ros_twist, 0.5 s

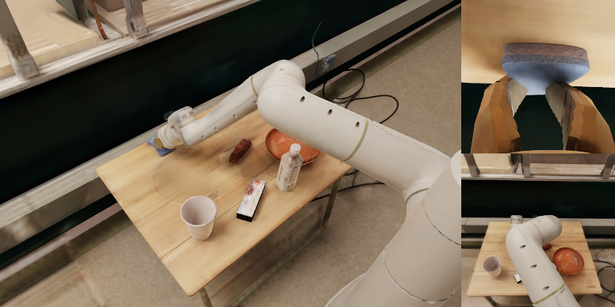R 910 133 17, 68 8 -73, -11 99 0, 69. Camera 20 542 952, 52 -45 -73, -65 -76 0

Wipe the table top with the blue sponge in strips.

twist: {linear: {x: 0.000, y: -0.230, z: 0.000}, angular: {x: 0.00, y: 0.00, z: -0.20}}
gripper: {position: 0.030}
